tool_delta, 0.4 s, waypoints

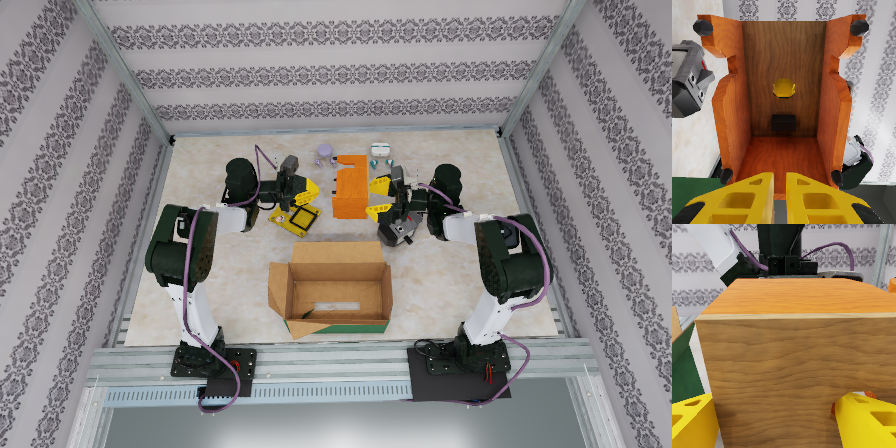R 74 753 494, -100 2 4, 4 3 100, 58. L -65 754 520, 100 1 1, 1 -100 2, 6. Camera 956, -1 87 49, 100 1 0

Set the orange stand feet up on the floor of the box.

R501500501500501498459 L497502540498497501501
